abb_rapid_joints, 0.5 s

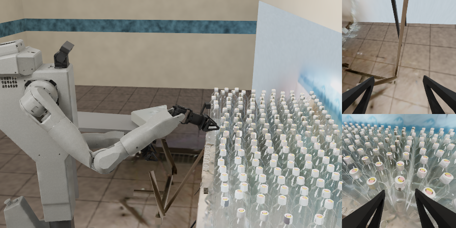R joints -41 -12 14 80 -28 -49 -18, 871 -201 294, 93 0 -38, 0 -100 -1, 55. L joints -6 8 -1 -97 0 41 -1, 590 273 -98, 76 7 -64, -2 -99 -13, 89. Torso joints -275. Base. Camera 445 -1892 992, 11 93 -34, 99 -11 0
T_ROB_R: MoveAbsJ [-41.1,-11.6,14.4,80.5,-28.4,-49.2,-18.4], vmax, fine, tool0;
T_ROB_R: g_MoveTo 54.8;
T_ROB_L: MoveAbsJ [-6.1,7.6,-1.0,-96.7,0.1,41.1,-0.7], vmax, fine, tool0;
T_ROB_L: g_MoveTo 89.1;
Set_torso [-275.0];
Set_base [0.0,0.0,0.0];

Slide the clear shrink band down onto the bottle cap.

T_ROB_R: MoveAbsJ [-40.4,-12.4,14.5,84.0,-30.6,-51.3,-20.5], vmax, fine, tool0;
T_ROB_R: g_MoveTo 56.0;
T_ROB_L: g_MoveTo 88.8;
Set_base [-0.2,-0.1,0.0];
